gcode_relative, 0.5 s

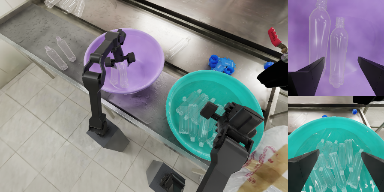R 358 -232 290, 77 0 -64, 0 -100 0, 86. L 383 378 92, 4 -4 -100, 74 -67 5, 70. Camera 21 -53 840, 34 23 -91, 59 -81 1

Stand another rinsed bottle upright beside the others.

T2 G91 G1 X-1.6 Y0.4 Z-2.9 A0.2 B-0.2 C-0.4 S63.9
